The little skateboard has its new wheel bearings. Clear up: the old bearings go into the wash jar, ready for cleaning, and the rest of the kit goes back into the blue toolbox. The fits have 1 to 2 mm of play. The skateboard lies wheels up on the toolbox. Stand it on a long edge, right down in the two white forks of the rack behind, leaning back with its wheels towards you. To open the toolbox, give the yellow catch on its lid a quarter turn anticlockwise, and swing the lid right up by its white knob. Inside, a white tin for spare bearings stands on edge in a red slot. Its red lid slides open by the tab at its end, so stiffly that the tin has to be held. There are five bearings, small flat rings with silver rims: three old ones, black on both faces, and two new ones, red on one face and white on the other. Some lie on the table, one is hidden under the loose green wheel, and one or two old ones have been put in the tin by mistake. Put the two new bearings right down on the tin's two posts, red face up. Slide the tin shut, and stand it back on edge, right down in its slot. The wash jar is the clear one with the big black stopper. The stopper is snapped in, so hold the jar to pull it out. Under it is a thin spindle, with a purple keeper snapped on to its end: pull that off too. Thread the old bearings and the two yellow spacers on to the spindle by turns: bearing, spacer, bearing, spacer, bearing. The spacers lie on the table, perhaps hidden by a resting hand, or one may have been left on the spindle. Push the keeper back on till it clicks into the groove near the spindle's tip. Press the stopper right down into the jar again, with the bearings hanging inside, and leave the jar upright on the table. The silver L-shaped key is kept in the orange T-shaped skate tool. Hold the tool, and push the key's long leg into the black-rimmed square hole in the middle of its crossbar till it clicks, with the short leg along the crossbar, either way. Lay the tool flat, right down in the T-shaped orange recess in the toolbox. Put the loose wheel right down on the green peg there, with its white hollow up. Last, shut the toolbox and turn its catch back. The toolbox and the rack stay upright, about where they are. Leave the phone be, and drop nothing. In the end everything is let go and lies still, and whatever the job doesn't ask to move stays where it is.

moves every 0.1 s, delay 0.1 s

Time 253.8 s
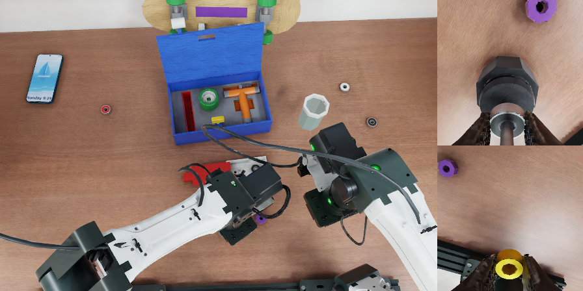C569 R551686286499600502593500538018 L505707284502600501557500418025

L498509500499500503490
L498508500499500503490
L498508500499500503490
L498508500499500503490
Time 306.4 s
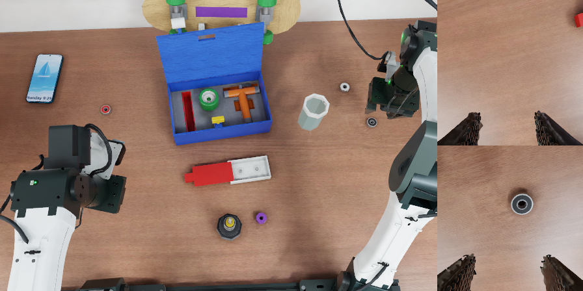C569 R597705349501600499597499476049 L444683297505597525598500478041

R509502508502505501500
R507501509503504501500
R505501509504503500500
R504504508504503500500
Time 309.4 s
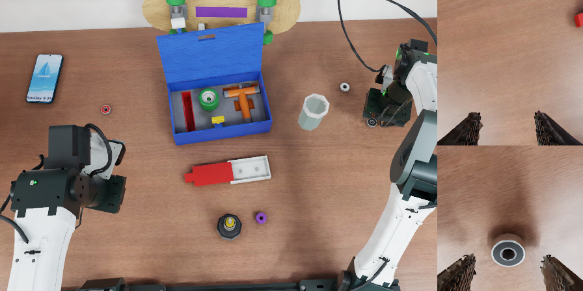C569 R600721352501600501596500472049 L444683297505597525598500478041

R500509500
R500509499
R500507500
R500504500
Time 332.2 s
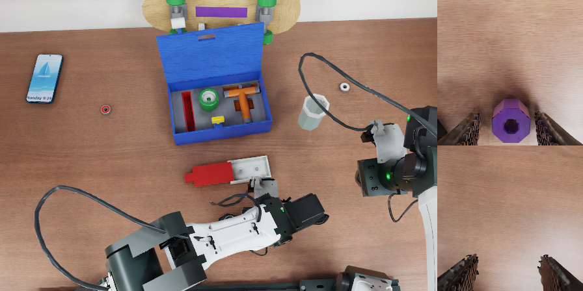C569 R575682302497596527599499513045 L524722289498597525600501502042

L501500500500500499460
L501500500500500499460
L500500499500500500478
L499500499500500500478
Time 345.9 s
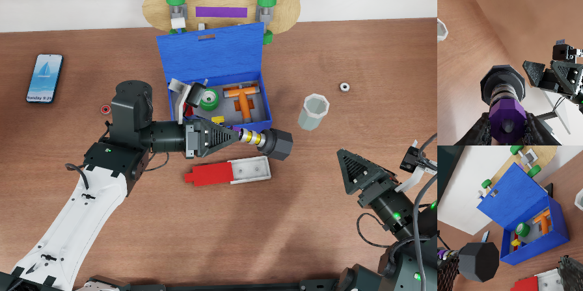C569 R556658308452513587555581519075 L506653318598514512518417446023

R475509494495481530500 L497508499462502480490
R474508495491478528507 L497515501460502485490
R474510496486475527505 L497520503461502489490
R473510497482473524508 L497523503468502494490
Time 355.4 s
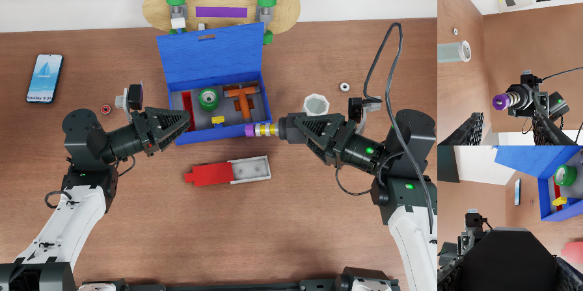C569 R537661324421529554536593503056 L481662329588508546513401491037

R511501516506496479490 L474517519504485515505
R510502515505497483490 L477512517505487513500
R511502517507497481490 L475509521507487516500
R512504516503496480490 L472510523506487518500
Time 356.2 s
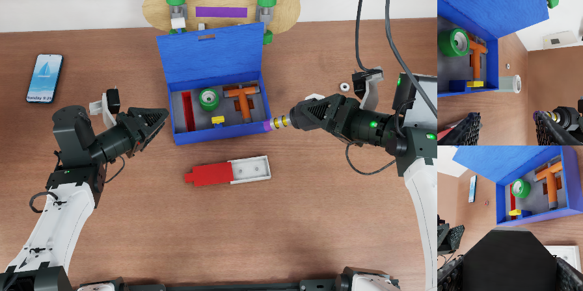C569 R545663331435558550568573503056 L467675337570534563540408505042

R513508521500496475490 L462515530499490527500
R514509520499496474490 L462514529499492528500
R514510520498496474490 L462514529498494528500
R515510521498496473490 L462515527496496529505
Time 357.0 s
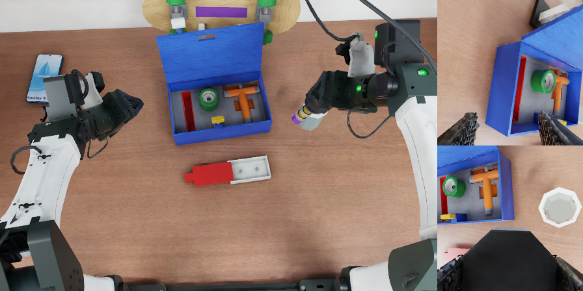C569 R553667343471587541595529506056 L447688349537573557576441527046

R517511519496498473490 L462516524490504526500
R516510516496499476490 L462515523489506526500
R515509514497499480490 L462515522488507525500
R511506508498500486490 L463515522488509524500
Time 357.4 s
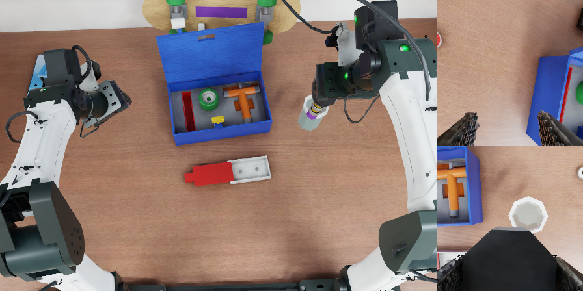C569 R557670348491593537599507508056 L438694354522588541588464531046

R507505505499500492490 L463516522487510523500
R503504502499500496490 L464516520486511521505
R500504501 L465516520486511520505
R499504501 L473511515491509515500
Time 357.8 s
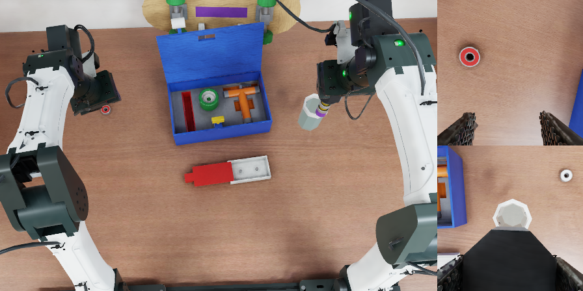C569 R559670349496593537600501508056 L429699359509597522595485526051

R499504501 L478513513494508513500
R499504501 L482514509494507510500
R499504501 L483516509494506509500
R499502500 L488514506495504507500
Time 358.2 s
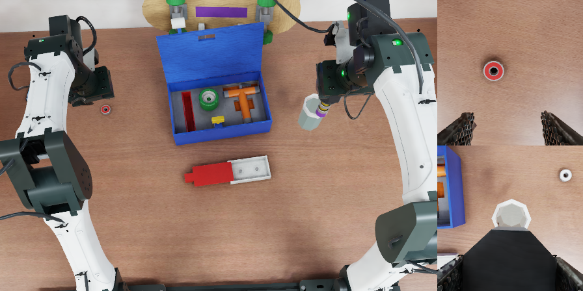C569 R559671349497593536600500509056 L425702362502599515598495520051

L491513504498503505500
L493510504499502504500
L495512503499502503500
L495515501498501503500
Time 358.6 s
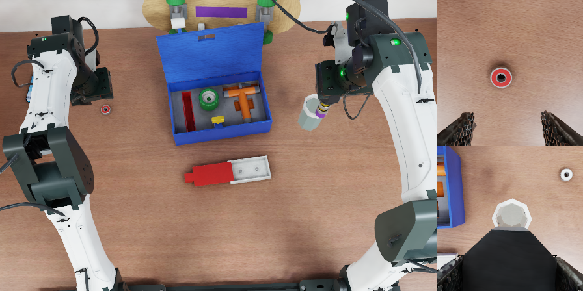C569 R559671349497593536600500509056 L423704363500599515598498519051

L496518500498501502500
L496522498497501502500
L497521495496501502500
L497518495496501502500
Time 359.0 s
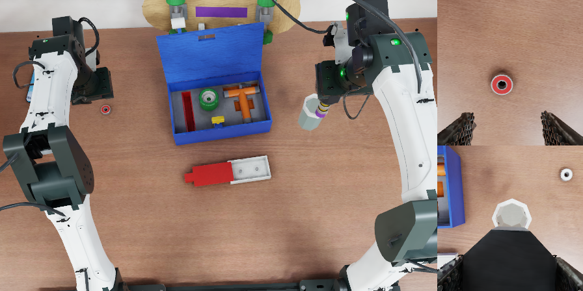C569 R559671349497593536600500509056 L423706364499599517598498519051

L497515496496501502500
L497513497497501502500
L497513497497501502500
L497513497496501501500
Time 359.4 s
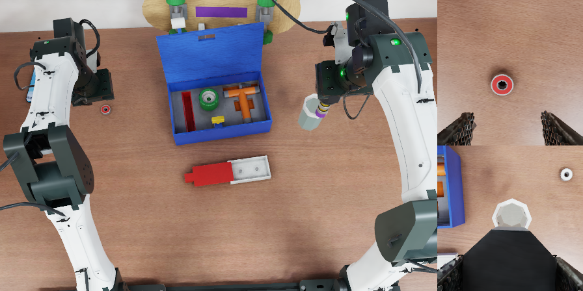C569 R559671349497593536600500509056 L423707364499599516598498518051

L498511497497501501500
L498508498
L499501499
hold
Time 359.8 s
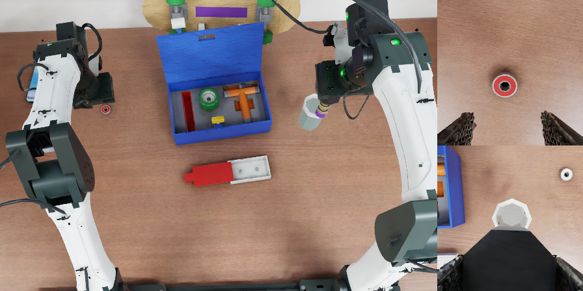C569 R559671349497593536600500509056 L422710363498599513598500518051

hold
hold
R500501507504500500490
R500503514508500501490
R500510514508500501490
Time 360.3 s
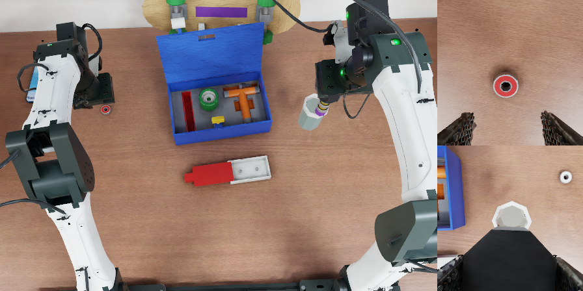C569 R558670353497591542600500509056 L422710363498599513598500517051

R501521505504500501490
R501524498
R502523494
R502521492
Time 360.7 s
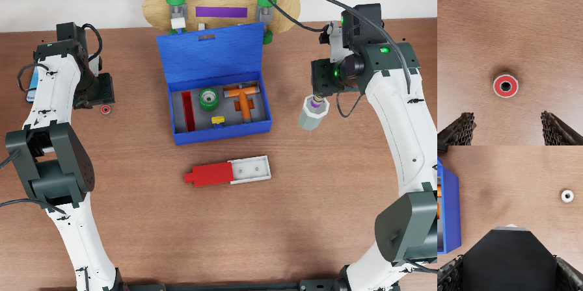C569 R558679357496590544600500509056 L422710363498599513598500517051

R502519492
R502510492
R502508492
R501507494
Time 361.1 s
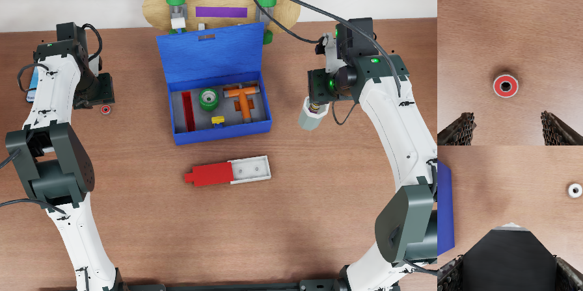C569 R558685356496590544600500509056 L422710363498599513598500517051

R502508494
R502506493
R501504493
R501504494
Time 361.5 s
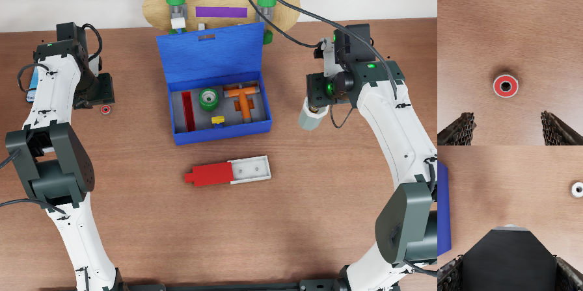C569 R558688356496590544600500509056 L422710363498599513598500517051

R501505494
R501506493
R501507493
R502504493
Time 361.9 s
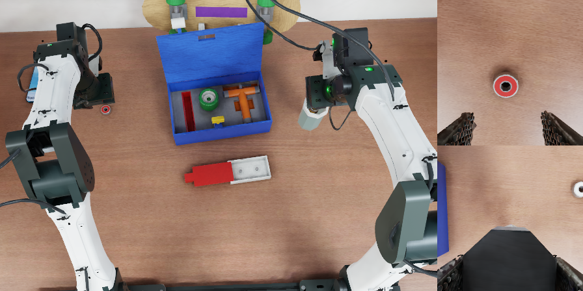C569 R558691356496590544600500509056 L422710363498599513598500517051

R501501494
R501499494
R501499495
R501499494
R501499494
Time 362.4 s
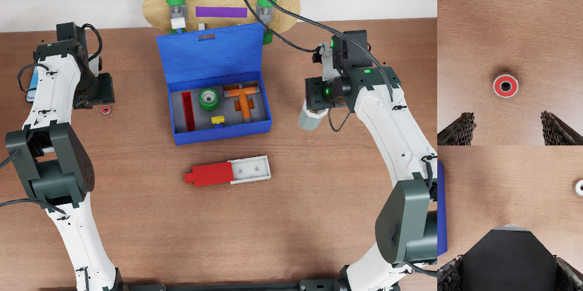C569 R558692356496590544600500509056 L422710363498599513598500517051

R501498495
R501496498
R501496499
hold
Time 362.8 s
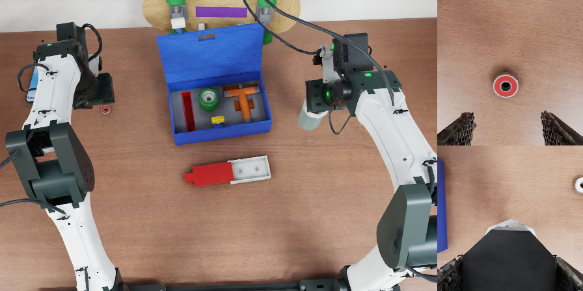C569 R558691355496589545600500509056 L422710363498599513598500517051

hold
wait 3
R500504500
R500507500
R500510500
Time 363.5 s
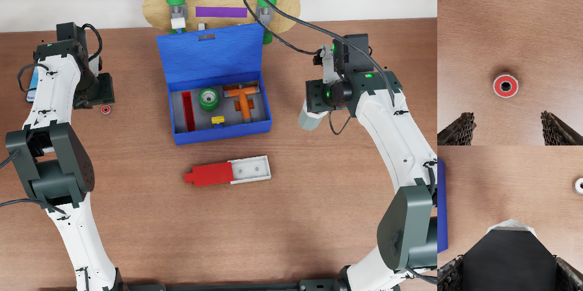C569 R558692354496589545600500509056 L422710363498599513598500517051

R500511500
R500511500
R500512500
R500513500
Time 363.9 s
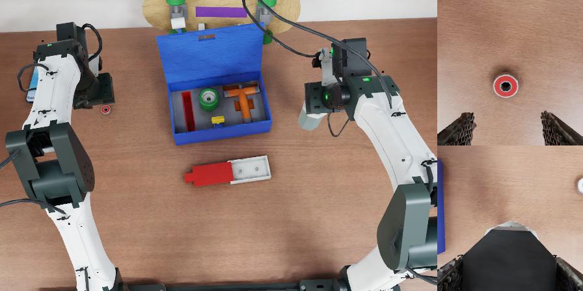C569 R558694355496589546600500509056 L422710363498599513598500517051

R500514499
R500513499
R500515498
R500517498
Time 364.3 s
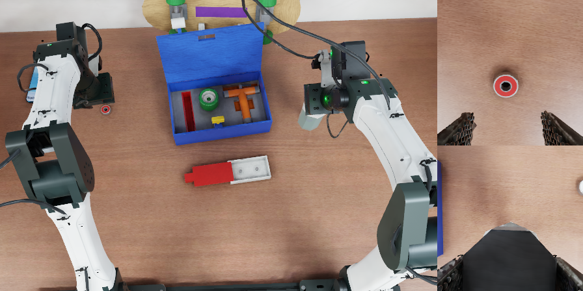C569 R558695355496588548600500509056 L422710363498599513598500517051

R500517498497500499490
R500514498497500499490
R501512499497500499490
R501512499497500499490
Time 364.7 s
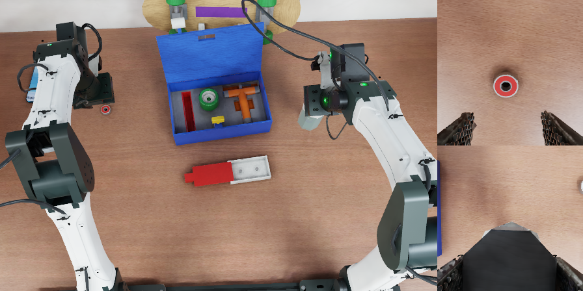C569 R558696355496588548600500509056 L422710363498599513598500517051

R501512499497500499490
R501512499497500499490
R501512499497500500490
R501512498497500500490
R500512498497500500490
R500512498497500500490
R500511497496500500490
R500512497496500499490
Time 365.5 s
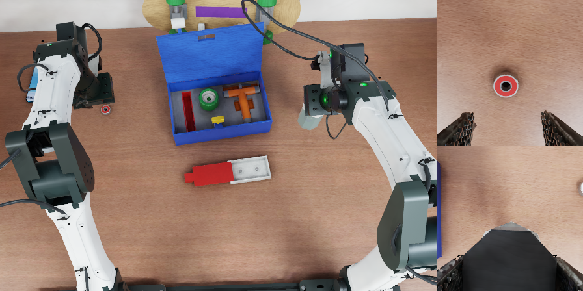C569 R558696355496587548600500509056 L422710363498599513598500517051

R500511497496500499490
R501505497496500500490
R501498498496500500490
R500499498496500500521 L499507500
R500498500498500500521 L498515499
R500490505501500500517 L498521498
R499478513505500500500 L498523497
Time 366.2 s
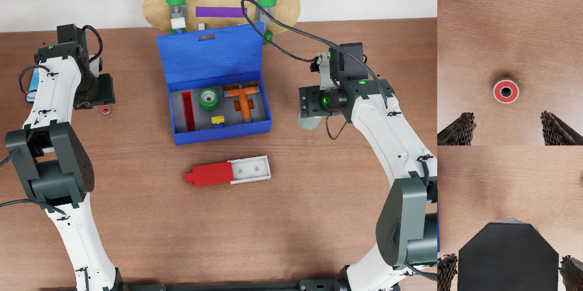C569 R558698354496589544600500509076 L422713363498599515598500518051

R499470512506500500500 L499521499
R499466510505500500500 L500521499
R500468507504500500500 L500521500497500500500
R500471507504500501500 L500520499496500500500
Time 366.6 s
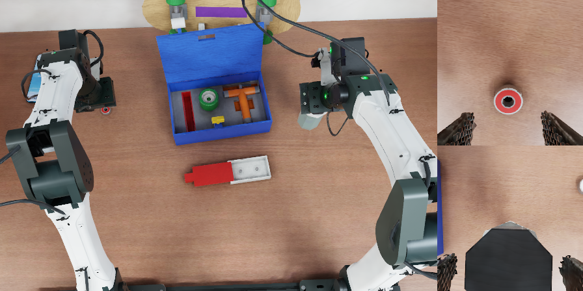C569 R558694355496589545600500509076 L421715364497599517598500518051

R500472506504500501500 L501522498496500499500
R499473504504500500500 L501524499496500499500
R499472504504500500500 L501526498495500499500
R500471504504500500500 L501528497494500499500
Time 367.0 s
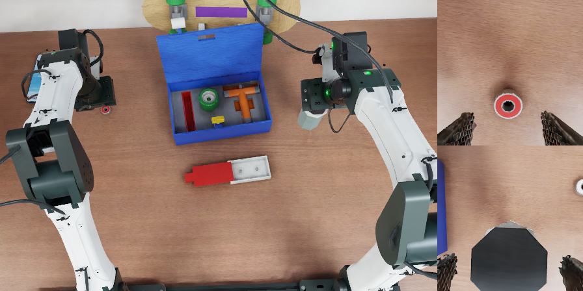C569 R558691355496590544600500509076 L421715365497598518598500518051

R500470504504500501500 L501529498495501499500
R500471504505500501500 L500527499495501499500
R500474505505500500500 L501524498496500499500
R500476504505500500500 L501523497495500499500
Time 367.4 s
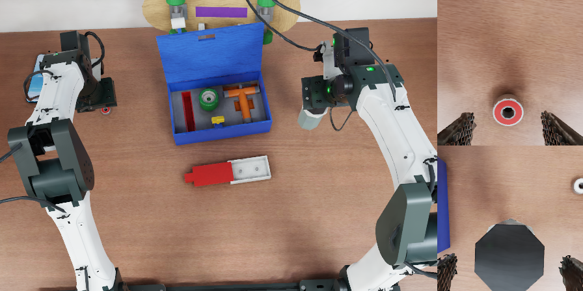C569 R558689355496590543600500509076 L421718365497598517598500518051

R500477505505500500500 L501521497495500499500
R500478505505500501500 L501521496495500499500
R500478505505500501500 L501521496495500499500
R500478505505500501500 L501520496495500499500
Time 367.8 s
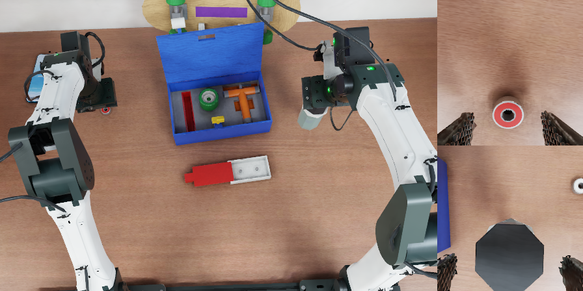C569 R558689355496590543600500509076 L421718365497599517598500518051

R499481504505500500500 L501517497496500500500
R499486501503500500500 L500508499
R500490500
R500493500
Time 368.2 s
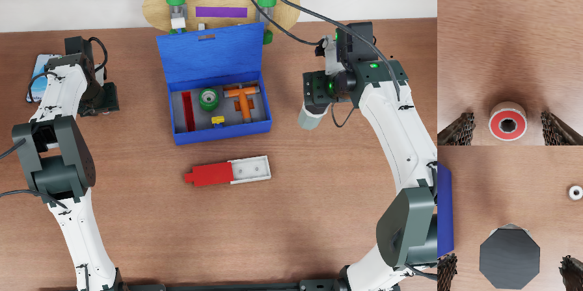C569 R558684356496589546600500509076 L421723364498599513598500518051

R500497500
hold
hold
hold
L500501501500501500460
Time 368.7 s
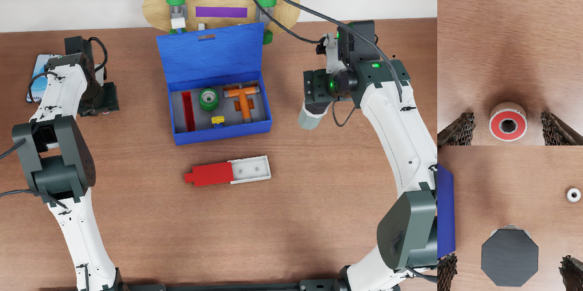C569 R558684356496588547600500509076 L421723364498599513598500518051

L500501500500501500460
L501500500500500499470
L502501500500501499476
L502501500500501499476
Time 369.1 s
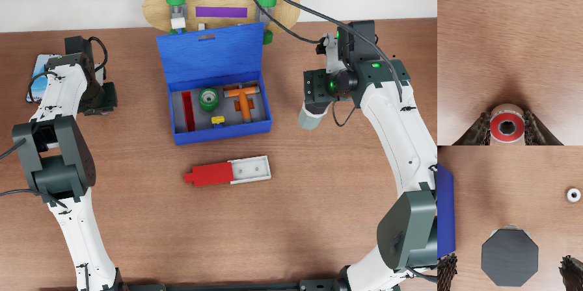C569 R558684356496588547600500509076 L421723364496599513598501518025

L502500500500500499476
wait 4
R508496508499502500500 L500495506502500500490
R517491516498505500500 L499489512505500500490
R526500526498507500488 L501476508505501500490
R534519528495509500488 L504464503505501501490
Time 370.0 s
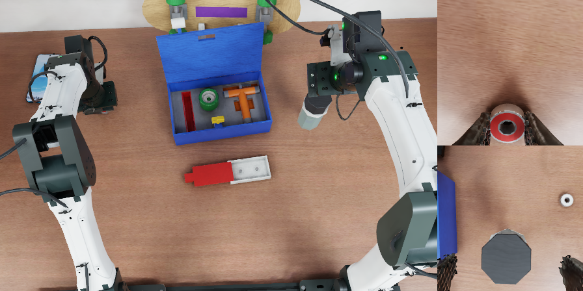C569 R561677361497587550600500506070 L421722365497599514598500518025

R535532525492508500494 L505454500505502501490
R533537522492508500493 L511447495509503502490
R531538520493507500494 L519442492513505503490
R530539518494507500500 L528445483513507503490
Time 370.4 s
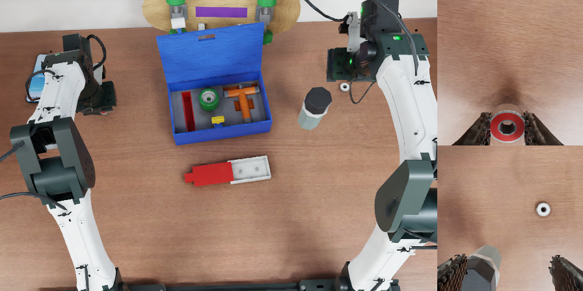C569 R572684368502589545600500497058 L423715362497599515599500517025

R529543516495507500495 L534457477511508502490
R528546515495506500495 L535467474509509502490
R527548512495506501500 L534470473509509502490
R520546508495505501500 L535470474509509501490
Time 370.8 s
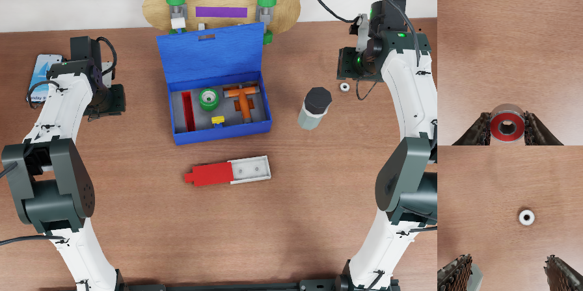C569 R581694373504591542600500490054 L434707354498597524600500508025

R514543504495503501500 L535470475510509501490
R509541501495502500500 L536471475510509501490
R506543498495502501500 L537474474509510501490
R506547493494502501500 L537476475509510500490
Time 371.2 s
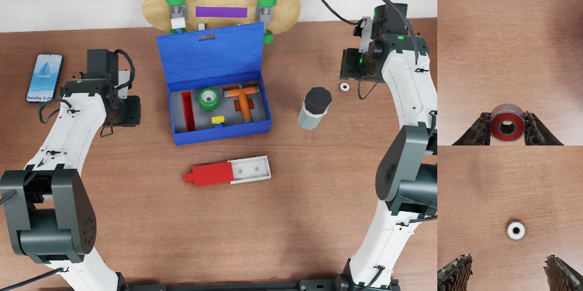C569 R583699377505589545599500489054 L445701347500595531600500498025

R505549490492502501500 L537477475509510500490
R504543489492502501500 L524482482507506500490
R503536490493501501500 L525483483506506500490
R504530490493501501500 L529485481505507499490
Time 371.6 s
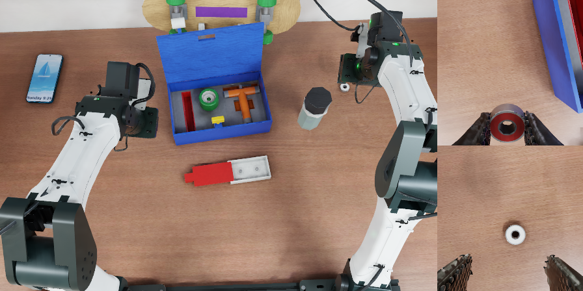C569 R584704377505590544599500488054 L455698341504593535599500489025

R503528491494501501500 L537484476505509499490
R503528491494501501500 L526484483506506499490
R504528491493502501500 L526487484504505499490
R503524492494501501500 L529492483503506499490
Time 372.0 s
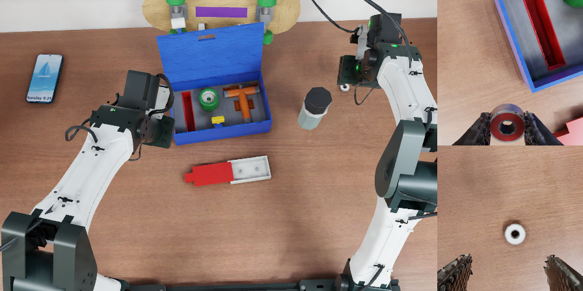C569 R584706376505590542599500488054 L465696336508593537598500478025

R502515494496501500500 L537494479502508499490
R501505497 L525493483502505499490
R500500500 L524493485501504500490
L528495485500505500490
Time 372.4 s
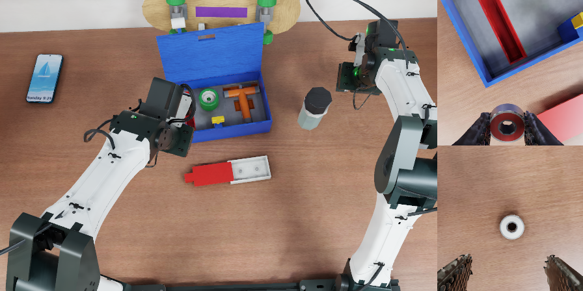C569 R585711375505592538599500488054 L476696331512593534595499468025

L537496483499508500490
L526495490500504500490
L527496494499504501490
L533495496499505501490
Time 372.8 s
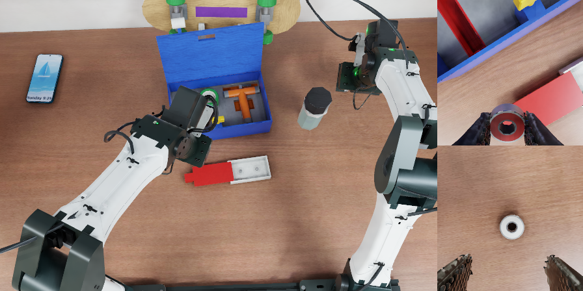C569 R585711375505592538599500487054 L486698326514595528591499460025

L542495495498507502490
L529494497500504501490
L528494499500503501490
L531495499499504502490
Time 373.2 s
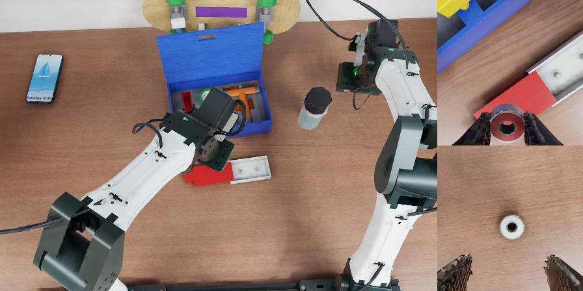C569 R585711375505592538599500487054 L497700323514597521588498452025

L541498498498506503490
L529497499499504502490
L528499501500503502490
L531500503500503502490
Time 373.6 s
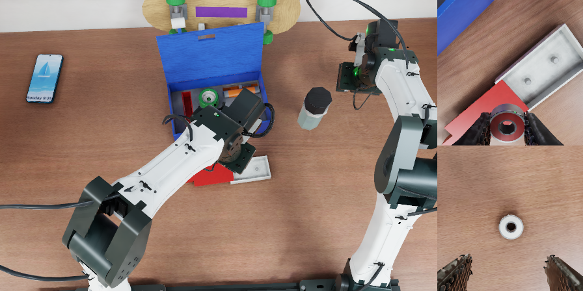C569 R585711375506592538599499487054 L508703322511598515584499445025

L537503503499504503490
L527502501500503502490
L520503504501501501490
L515502505502500501490
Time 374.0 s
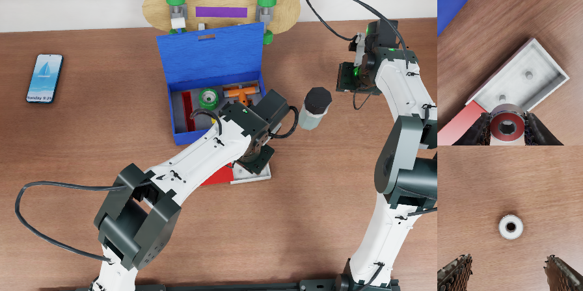C569 R585711375506592538599499487054 L517707322509599510580499440025

L515504504502500501490
L513504501
L509502502
L506500504503499499490
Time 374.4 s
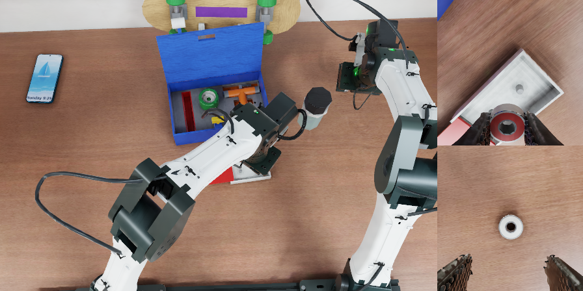C569 R585711375506592538599499487054 L521711321507599508579499439025

L505499505504499499490
L503500503503499499490
L502503502503499500490
L500505501
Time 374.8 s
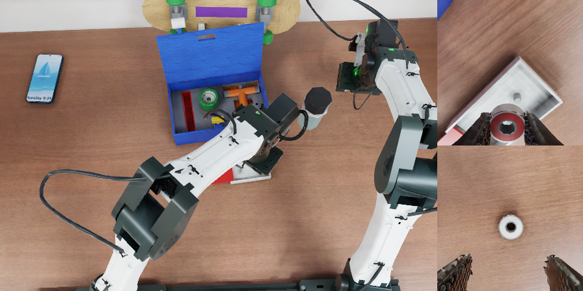C569 R585711375506592538599499487054 L522712323509599510579499439025

L498505499
L497503497
L497502497
L497501497
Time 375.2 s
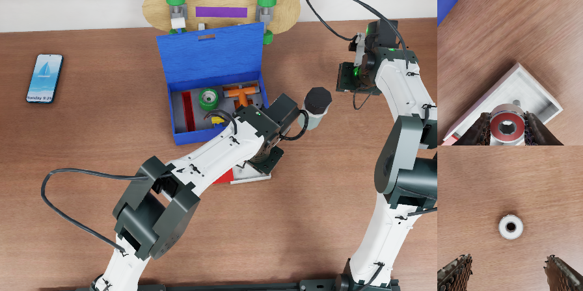C569 R585711375506592538599499487054 L523713323509599510579499439025

L497501497
L497501497
L498500497
L499498499
L499496501
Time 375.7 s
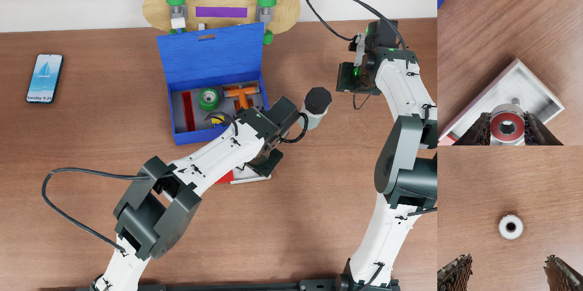C569 R585711375506592538599499487054 L522715322508599509579499439025

L499495502
L499495501
L500495501
L501495501
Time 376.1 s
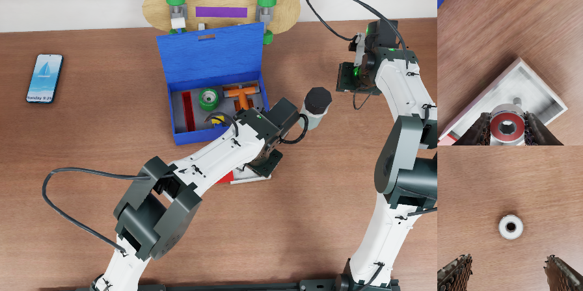C569 R585711375506592538599499487054 L522715322507599510580500440025

L501494501
L501494501
L501495501
L501497501
hold
